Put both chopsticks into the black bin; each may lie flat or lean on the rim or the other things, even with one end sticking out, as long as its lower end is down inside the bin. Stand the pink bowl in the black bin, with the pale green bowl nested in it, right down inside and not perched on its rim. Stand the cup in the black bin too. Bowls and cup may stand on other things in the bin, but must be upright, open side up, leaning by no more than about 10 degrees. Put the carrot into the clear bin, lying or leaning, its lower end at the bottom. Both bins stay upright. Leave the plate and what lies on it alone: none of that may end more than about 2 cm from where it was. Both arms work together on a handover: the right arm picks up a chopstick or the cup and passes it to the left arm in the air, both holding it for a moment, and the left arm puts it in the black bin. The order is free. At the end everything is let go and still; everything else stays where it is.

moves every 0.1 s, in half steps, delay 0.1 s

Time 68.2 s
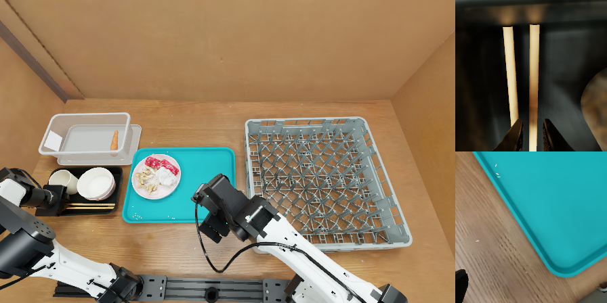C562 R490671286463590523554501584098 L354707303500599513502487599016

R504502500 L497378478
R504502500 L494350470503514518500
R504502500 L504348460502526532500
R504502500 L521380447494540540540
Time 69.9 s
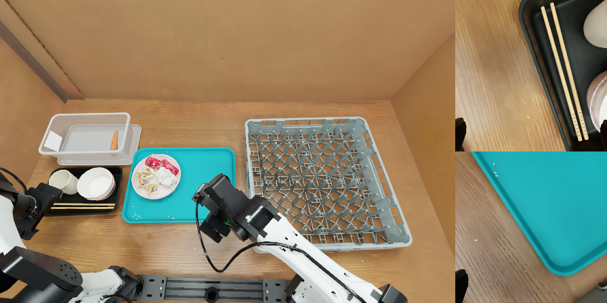C562 R490671287464590523555500583098 L363676287479597509533499595098

L502500494
L502498494
L502500494
L502500494
L502498494
L502500494
L502500494
L502500494
L502500494
L502500494
L502498494
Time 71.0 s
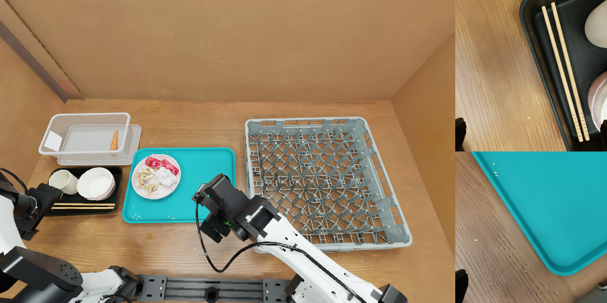C562 R490671287464590523555500583098 L363676287479597508533499595098

L502496496
hold
hold
hold
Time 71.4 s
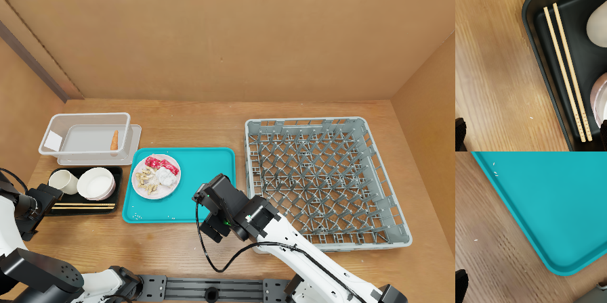C562 R490671287464590523555500583098 L363675286477597508533500594098

hold
hold
hold
hold
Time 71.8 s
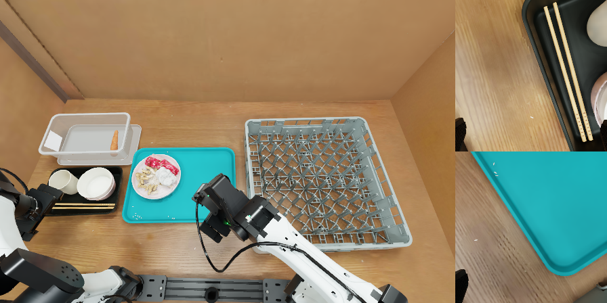C562 R490671287464590523555500583098 L363676286477597508533500594098

hold
hold
hold
hold
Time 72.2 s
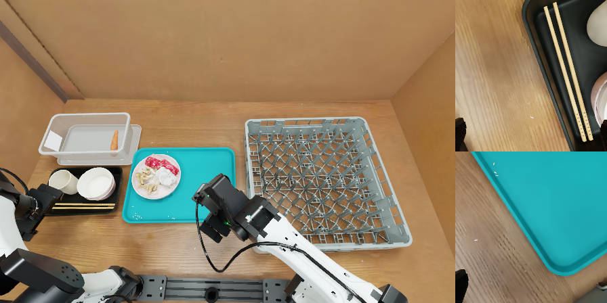C562 R490671287464590523555500583098 L363676286477597508534500594098

hold
hold
hold
hold
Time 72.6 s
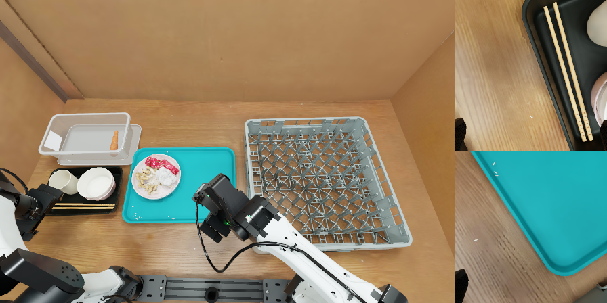C562 R490671287464590523555500583098 L363676286477597508534500594098

done
